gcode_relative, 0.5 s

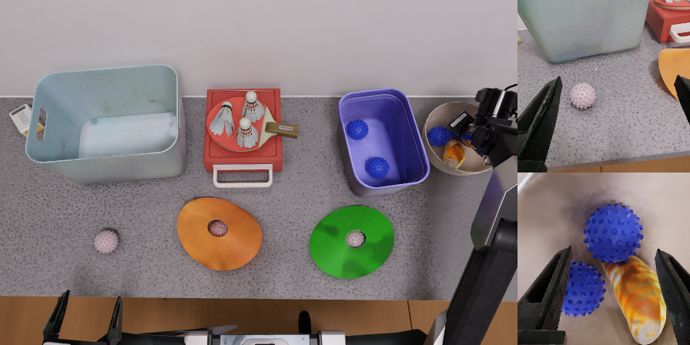R 534 -510 80, 49 -32 -81, -71 -69 -16, 65. L 130 316 181, 99 -9 -11, -10 -99 -7, 95. Camera 121 6 873, 36 0 -93, 0 -100 0

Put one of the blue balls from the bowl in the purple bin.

T1 G91 G1 X12.5 Y-10.1 Z-22.4 A0.0 B0.6 C-0.8 S30.0
